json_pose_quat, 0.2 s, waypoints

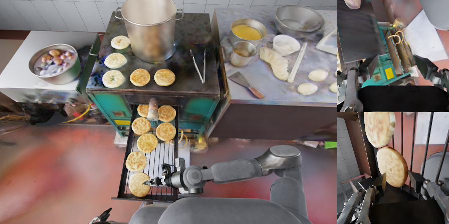R 170 166 42, -5 70 -71, 5 -71 -71, 53. L 32 361 -13, 68 -53 -52, -41 32 -86, 76. Camera 107 63 948, 48 2 -88, 4 -100 0
{"right": {"position": [0.170, 0.166, 0.042], "rotation": [0.382, -0.924, -0.035, 0.015], "gripper": 0.053}, "left": {"position": [0.032, 0.361, -0.013], "rotation": [0.215, -0.383, 0.782, -0.442], "gripper": 0.076}}

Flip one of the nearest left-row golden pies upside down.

{"right": {"position": [0.169, 0.186, 0.042], "rotation": [0.383, -0.923, -0.036, 0.015], "gripper": 0.050}, "left": {"position": [0.033, 0.361, -0.013], "rotation": [0.215, -0.384, 0.782, -0.442]}}
